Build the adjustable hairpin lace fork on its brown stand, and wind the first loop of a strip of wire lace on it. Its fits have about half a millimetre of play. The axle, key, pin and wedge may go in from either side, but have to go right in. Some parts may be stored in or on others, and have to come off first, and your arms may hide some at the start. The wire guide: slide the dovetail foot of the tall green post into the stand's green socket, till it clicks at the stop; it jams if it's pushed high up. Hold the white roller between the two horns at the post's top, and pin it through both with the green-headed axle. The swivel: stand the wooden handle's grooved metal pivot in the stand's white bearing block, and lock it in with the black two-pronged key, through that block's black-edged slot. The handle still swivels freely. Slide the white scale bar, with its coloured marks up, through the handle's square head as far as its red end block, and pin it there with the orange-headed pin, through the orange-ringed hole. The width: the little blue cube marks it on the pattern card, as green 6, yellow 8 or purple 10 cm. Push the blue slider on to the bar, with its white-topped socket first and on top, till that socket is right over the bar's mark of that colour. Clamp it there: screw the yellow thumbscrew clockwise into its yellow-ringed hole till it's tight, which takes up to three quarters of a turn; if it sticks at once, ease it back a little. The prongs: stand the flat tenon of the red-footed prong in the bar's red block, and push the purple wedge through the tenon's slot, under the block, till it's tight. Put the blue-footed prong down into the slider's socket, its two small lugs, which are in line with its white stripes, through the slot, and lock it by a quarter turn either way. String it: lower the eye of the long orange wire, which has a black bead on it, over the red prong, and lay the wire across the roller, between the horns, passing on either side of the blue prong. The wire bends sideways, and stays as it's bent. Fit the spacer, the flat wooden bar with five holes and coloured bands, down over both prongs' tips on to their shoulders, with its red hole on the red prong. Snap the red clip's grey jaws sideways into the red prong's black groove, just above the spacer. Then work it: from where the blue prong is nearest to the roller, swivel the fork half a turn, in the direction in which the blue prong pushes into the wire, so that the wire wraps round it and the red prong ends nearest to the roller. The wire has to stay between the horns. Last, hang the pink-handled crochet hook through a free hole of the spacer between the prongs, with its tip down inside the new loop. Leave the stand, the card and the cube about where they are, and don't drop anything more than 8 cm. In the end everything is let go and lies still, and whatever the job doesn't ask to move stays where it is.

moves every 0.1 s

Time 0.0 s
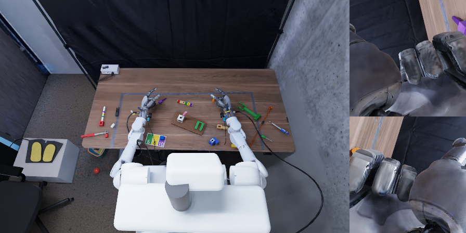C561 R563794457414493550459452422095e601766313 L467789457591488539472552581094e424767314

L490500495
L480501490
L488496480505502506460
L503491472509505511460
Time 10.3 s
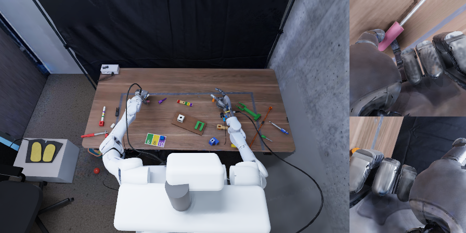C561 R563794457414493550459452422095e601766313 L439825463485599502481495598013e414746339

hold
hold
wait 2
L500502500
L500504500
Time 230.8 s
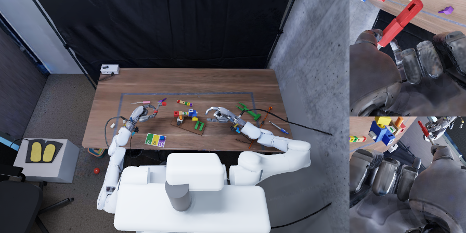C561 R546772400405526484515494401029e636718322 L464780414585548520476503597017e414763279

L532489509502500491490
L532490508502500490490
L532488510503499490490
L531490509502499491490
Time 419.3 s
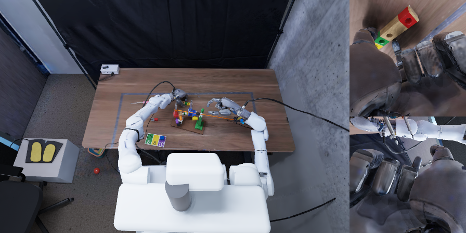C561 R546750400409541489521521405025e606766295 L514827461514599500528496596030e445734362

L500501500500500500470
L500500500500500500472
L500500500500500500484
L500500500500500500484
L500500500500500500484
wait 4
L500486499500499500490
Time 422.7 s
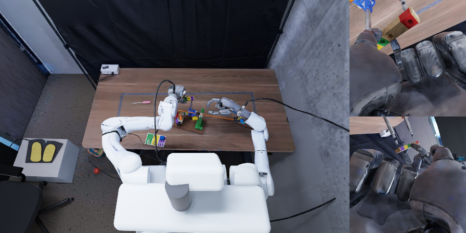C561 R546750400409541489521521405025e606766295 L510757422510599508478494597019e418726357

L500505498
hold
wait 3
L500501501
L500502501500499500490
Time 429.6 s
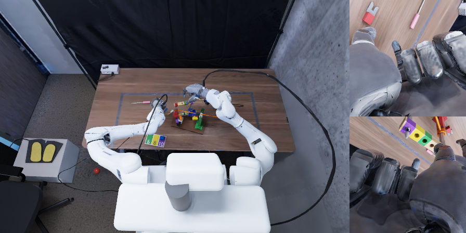C561 R513758423471596498513502401037e610746338 L464799423447585507503493600036e401723343

L495528501500503507500
L497519502500502504500
L499515502500502503500
L500511503501502502500
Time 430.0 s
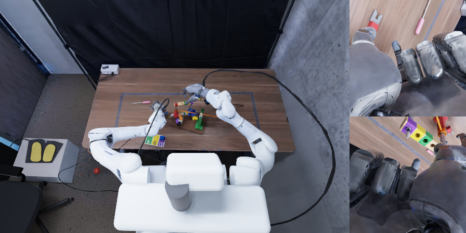C561 R513758423471596499513502401037e610745339 L462808423442581507505495600036e403726343

L501510503501502502500
L501508503
L501506503502501501500
L501505503502501501500
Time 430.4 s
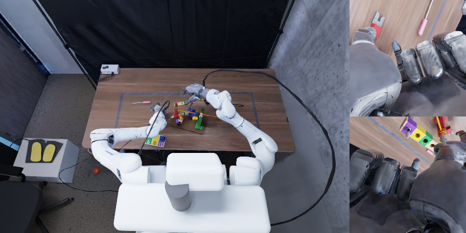C561 R513758423471596499513502401037e611745339 L461812423440580508506495600036e404728344

L502505502501501501500
L502504503
L502503504501501501500
L501501503
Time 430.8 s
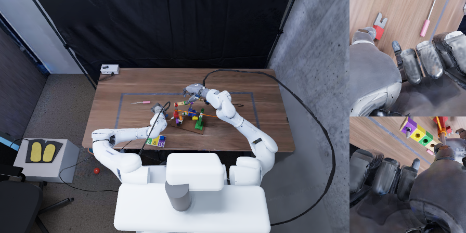C561 R513758423471596499513502401037e611745339 L461815423439579508507496600036e405729344

L502498503
L502497503
L502496503
L502496503
L502497503
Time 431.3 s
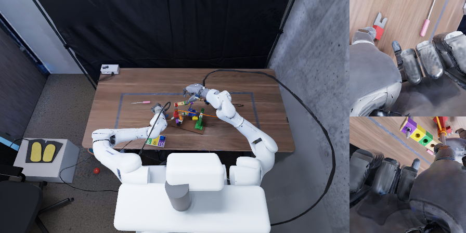C561 R513758423471596499513502401037e611745339 L461815424439579508507495600036e405730344

L502498502
L502498502
L501498501
hold
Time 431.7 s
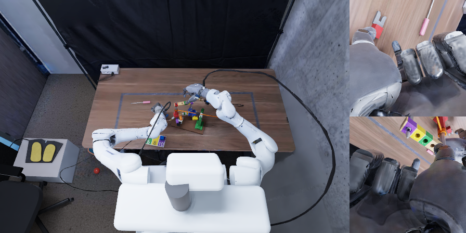C561 R513758423471596499513502401037e611745339 L461815424439579509507495600036e405730344

hold
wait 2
R497509500 L498510501500501500493
R495517499 L497518502500501500493
R496518498 L496521499
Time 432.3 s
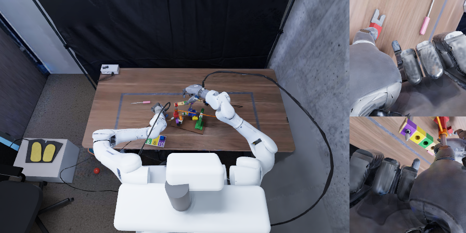C561 R513761423471596499513503401037e610746338 L461817425439579510508494599032e405731344

R496516497 L498519497
R496513499500500501500 L499516498
R496513498 L498515498500501500500
R497509498 L498511498
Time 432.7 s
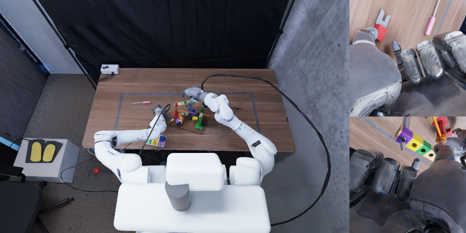C561 R511765423470596499513503401037e610748336 L461822426440579511510493599032e406733343

R497507499 L498510497
R497507500 L498510498
R497509499 L498511498
R498508499 L498510498
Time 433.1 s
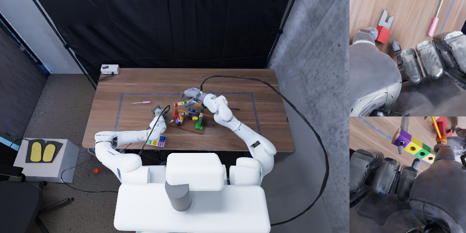C561 R511767423470596499513503401037e610749335 L460825426440579511510493599032e407734343

R498505499 L499508498499499500492
R499502499 L500506498499499500492
R499501499500499500462 L500504498499500500474
R499501499500499500462 L499503498499500500478
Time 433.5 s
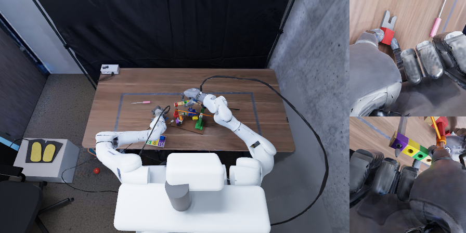C561 R510768423470596499513503401019e609749335 L460826425440579511509494599014e407735343

R500501500500500500484 L499503498500500500489
R500501500500500500484 L498502498500500500489
R500501500500500500484 L498502498500499500489
L498502498
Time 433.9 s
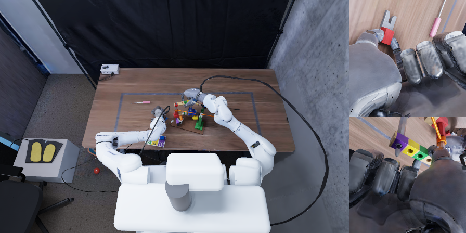C561 R510768423470596499513503401019e609749335 L460826425440579511509493599014e407735343

R500502500 L499502499
R500502500 L499502499
L499502499
L499502499
L499502499
L499502499
L499502499
L499502499
L499502499
L500490499499502500490
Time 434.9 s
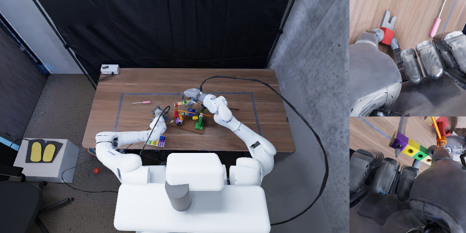C561 R510768423470595500513504401019e609749335 L460826425440579511510494599014e407734342

L500479498499504500490
L502470500501511500490
L503468502502516500490
L502470500501518501490
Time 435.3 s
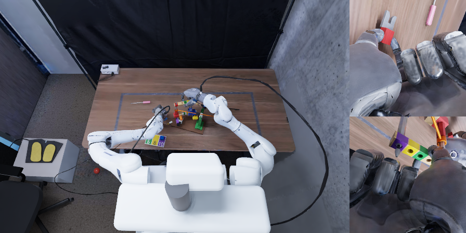C561 R510768423470595500513504401019e609749335 L463818423443579520527495596014e400727340

L501470499501518501490
L503469500502518500490
L503469500502517500490
L504470499502517500490
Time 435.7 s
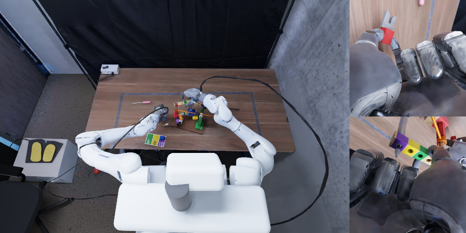C561 R510768423470595500513504401019e609749335 L466808420450579535552495585014e392717334

L505470499502518500490
L505470499502518501490
L505469500502518501490
L508469500502518500490
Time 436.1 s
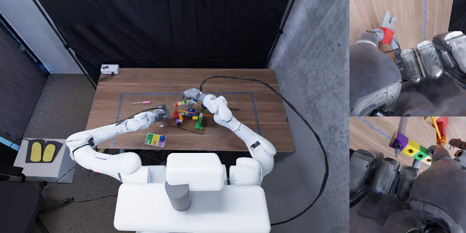C561 R510768423470595500513504401019e609749335 L470801417459579545571496570014e389710330

L508469500502518500490
L508469500502518500490
L507470502503517500490
L507470502503517500490
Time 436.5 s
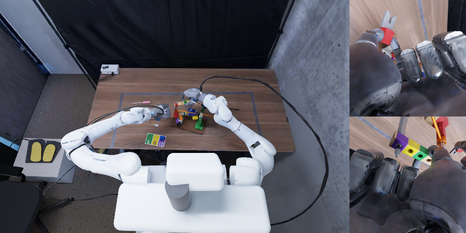C561 R510768423470595500513504401019e609749335 L475790414475579556589495546014e387704328

L508471500502518501490
L509471500502518501490
L511471501503518500490
L513472499502519500490
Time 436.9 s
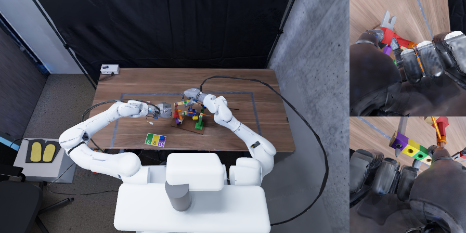C561 R510768423470595500513504401019e609749335 L478781411490579560598496521014e387700330

L513473499502519500490
L514472499502519500490
L515473498502519500490
L516474498502519500490
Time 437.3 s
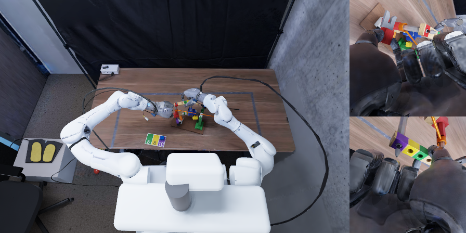C561 R510768423470595500513504401019e609749335 L483773408507579561600496494014e390696336

L516474497502519500490
L517473497502519500490
L518473496502519500490
L516481501502513500490
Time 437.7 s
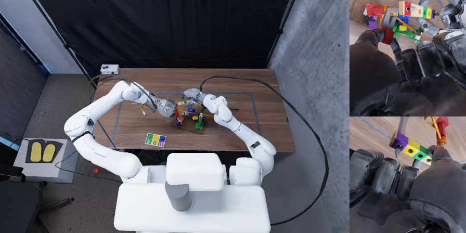C561 R510768423470595500513504401019e609749335 L489764405522579558595496470014e394693342

L512490505502507500490
L509495506501505501490
L508496506501505501490
L509496506501505500490
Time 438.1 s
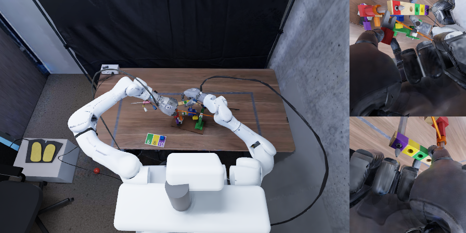C561 R510768423470595500513504401019e609749335 L492763407525578557593497463014e397691347

L507497504500504500490
L504497503
L502498502
L501499501
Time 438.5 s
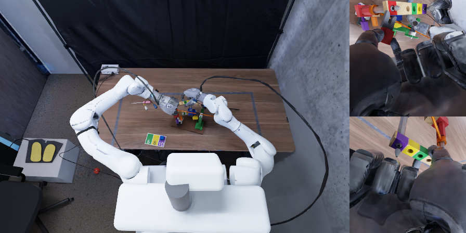C561 R510768423470595500513504401019e609749335 L493762407527579556592496461014e399691348

hold
L501498501
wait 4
L502500501498498500490
L504501503495497500490
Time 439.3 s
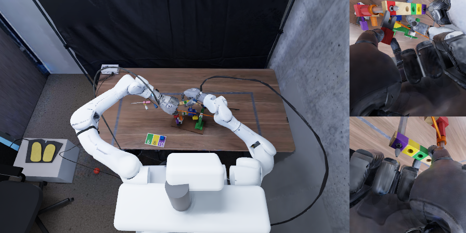C561 R510768423470595500513504401019e609749335 L493762407527579555592496461014e399691349

L504501506497498500490
L504502507
L502501503
hold
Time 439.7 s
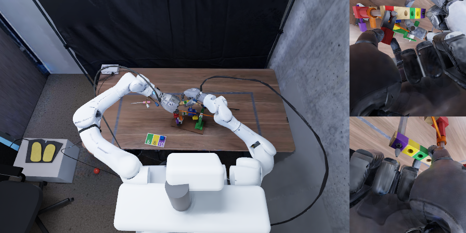C561 R510768423470595500513504401019e609749335 L495762410525580554593495463014e401691351

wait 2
L500502500
L501503500499500500490
L501503502
L502502504
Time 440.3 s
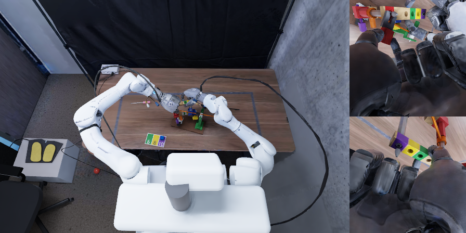C561 R510768423470595500513504401019e609749335 L495763410526581553593495463014e402691352

L501501503
hold
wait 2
L500501501
L501501503
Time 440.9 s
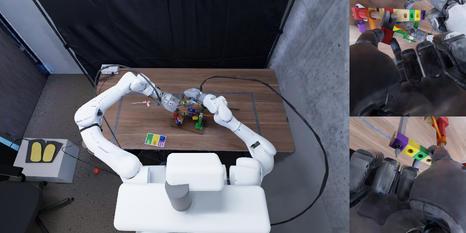C561 R510768423470595500513504401019e609749335 L495763411526581553593495463014e403691353

L501501505
L501501505
L502501505
R500501498 L502501505
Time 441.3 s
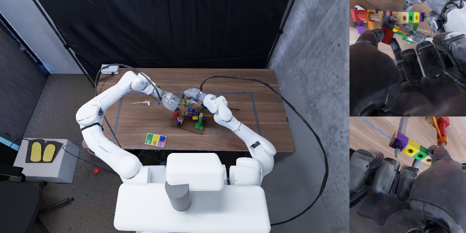C561 R511768423470596500513504401019e609749335 L496763413526581553593494463014e404691354

R499501498 L501501505
R499501498 L501501505
R499501498 L501501503
R499501498 L500501502
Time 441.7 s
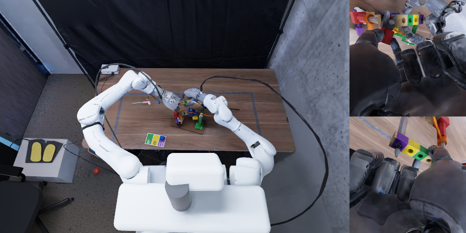C561 R511768423470595500513504401019e609749335 L496763414526581553593494463014e405691355

R499501498
R499501498
R499501498
R499501498
R499501498
R499501498
R499500498499500500521 L500500501500500500522
R499500498499500500521 L500499500500500500522
R500489499500499500515 L496501489500500501515
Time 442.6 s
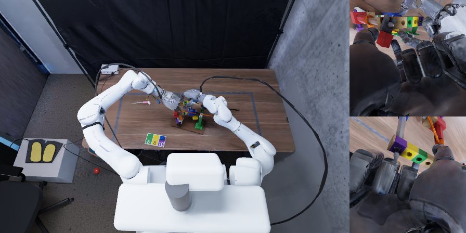C561 R510770422471596497514501401032e609749335 L496763414526581552593494463028e405691355

R502474506 L492503478
R508469514503494499500 L486496471500497500507
R513471520505488498500 L482489470499493499506
R516479521505492498500 L485488479500494499500
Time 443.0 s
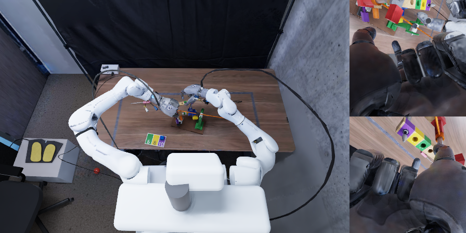C561 R512762424473596496525503403034e611744339 L492762402524582552594494467036e397691346

R518481523504492499500 L486484487500489499500
R518481522504486498500 L487480486499484498500
R527479529506486497500 L486475485498482498500
R528478529506486497500 L485474487498481498500
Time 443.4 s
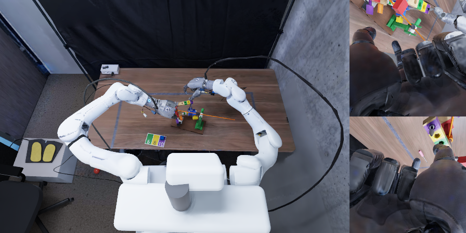C561 R519757430477597495546507411034e613736344 L489755395514584553599491488036e390690334

R528481527505485497500 L486472489499481499500
R528482525505485497500 L487472489499481499500
R529483523505485497500 L488472490499481498500
R529484521504485497500 L489472491499481498500
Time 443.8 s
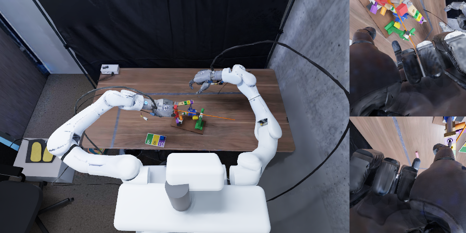C561 R529752437482598496566509426034e611726353 L485745391502585552598489515036e385688322

R531486517504485497500 L492470494497482501500
R519490512503492498500 L495480497499490500500
R508493509 L497490500503497498500
R512493505502494499500 L495487496502491497500e499472468
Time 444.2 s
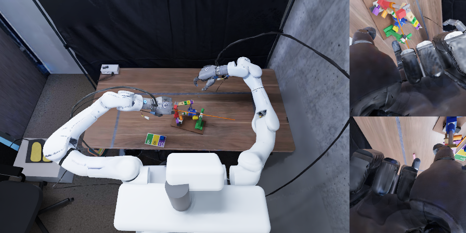C561 R536750440485599496575509435034e606717360 L484740389495587549596490527036e383686317

R523494500504486498500 L495475495501483496500e499468460
R530494500504485497500 L495460495501476496500e499469453
R524498490505489496500 L498448499502471496500e500470456
R513499493504494497500 L498455497501474497500e500477461
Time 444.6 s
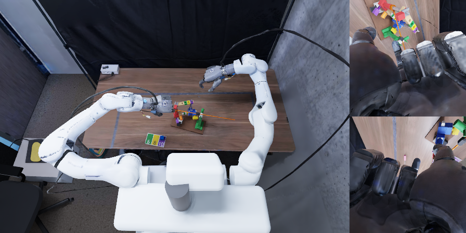C561 R545750437489599500586509449034e601707365 L483736389491588546592489538036e383681313

R504500497502496499500e516439498 L498462496502479497500e500483467
R501499502499496500500e503423504 L497471496502484498500e500488473
R517503493500491497500e495410503 L500467499501482498500e501484480
R530512482501486494500e483415504 L507467509500479498500
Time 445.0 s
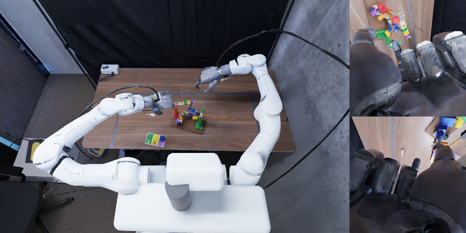C561 R538750435487599500589512456034e602696366 L484727389485590541580487559036e384674307

R538514472503482493500e490429499 L513472517501481500500
R539513464504478492500e498440494 L515491519499483501500
R536511458505475492500e504450491 L517504518497484501500
R528506464503480494500e504462492 L518513517496484501500
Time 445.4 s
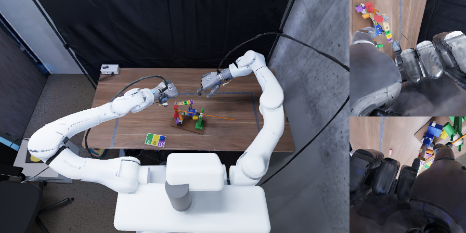C561 R543756427492600503596509475034e601683366 L490721399477591534560485579036e392655313

R518501475501487496500e502474494 L518516516497484501500
R509498492501496497500 L518520514496484501500
R501497501 L519521514496484501500
R499497502 L519522515496484500500
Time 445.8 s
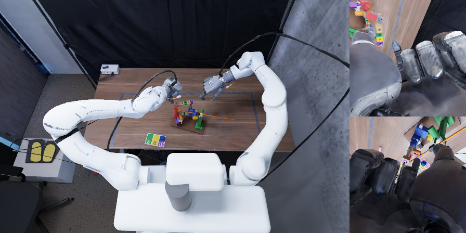C561 R547757422495600502598505482034e601677364 L495726407471593523537488592036e406643328

R499497503 L519522515497484500500
R499497503 L519523515496484499500
R499497502e495493501 L521524514496484499500
R499498501e494493501 L519525514496484499500
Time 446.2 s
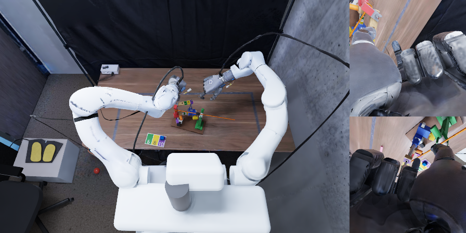C561 R546756423494600503598506482034e601677364 L500732413468594513514491599036e420642344

R502500499 L520525512497484499500
L519526512496483498500
L519528511496484498500
L517529510496486498500
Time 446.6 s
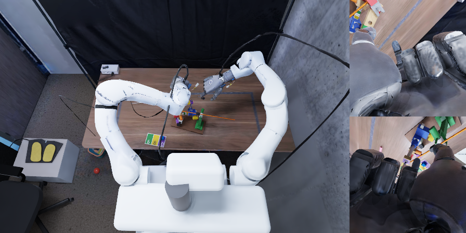C561 R547756423495600503598505482034e601676364 L505742420469595500486496599036e437652359

L515528507497489498500
L511522507498492499500
L506515506500496500500
Re495497502 L502513502e512499501
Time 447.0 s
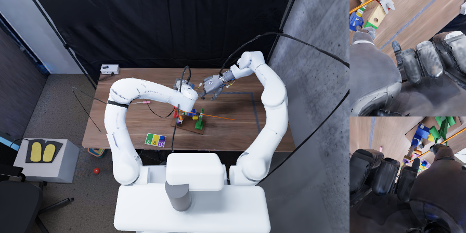C561 R547756423495600503598506482034e601675364 L509751422471596495476498597036e447655363

Re495497502 L500512499e508497499
R502501500 L500507502
L500504503
L500507500
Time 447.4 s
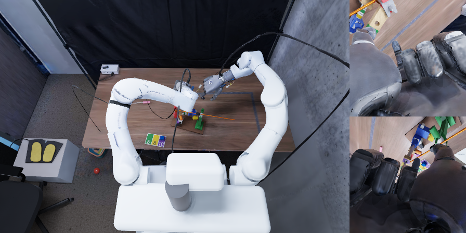C561 R547756423495600503598505482034e600674364 L508754423471595495476498597036e449655363

L500508499e509492496
L500508499e511488494
L500500503
L501496504
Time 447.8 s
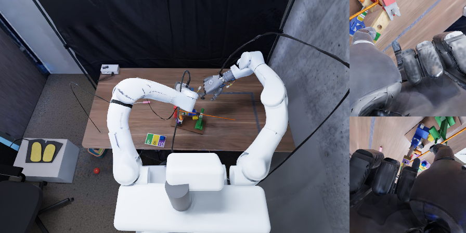C561 R547756423495600503598505482034e600674364 L508757422471595494476498597036e451654362

L500498501e503494497
L500498501e503494497
L500497502
L501497501
